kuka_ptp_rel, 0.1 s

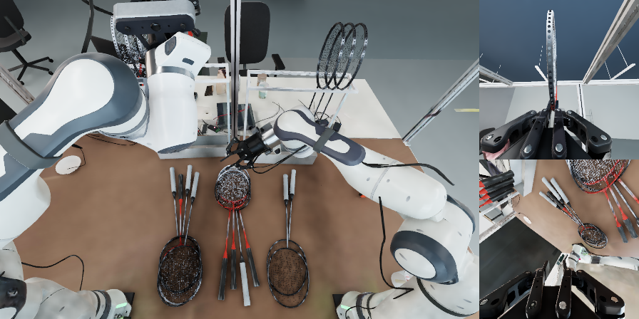R joints 22 17 16 -92 58 117 47, 463 44 445, -27 80 -54, -65 -56 -51, 35. L joints -21 0 -27 -76 121 127 -99, 542 155 992, 84 10 54, 10 -99 3, 10. Camera 6 8 1116, 58 -2 -81, 1 -100 3

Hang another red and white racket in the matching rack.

R: PTP_REL {A1 -0.06, A2 0.17, A3 0.05, A4 0.21, A5 -0.09, A6 -0.20, A7 0.01}
R: GRIP(34.1)
L: PTP_REL {A1 -0.23, A2 0.11, A3 0.16, A4 0.10, A5 0.22, A6 -0.07, A7 0.13}
L: GRIP(0.0)
